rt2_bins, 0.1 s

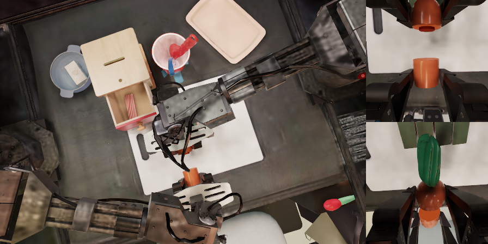R -105 10 103, -25 0 -97, -1 -100 0, 38. L -186 11 96, 25 0 -97, -1 -100 0, 34. Camera -108 -5 702, 11 0 -99, -28 -96 -3

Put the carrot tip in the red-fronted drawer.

0 128 128 128 128 128 128 255 128 128 128 128 128 128 255
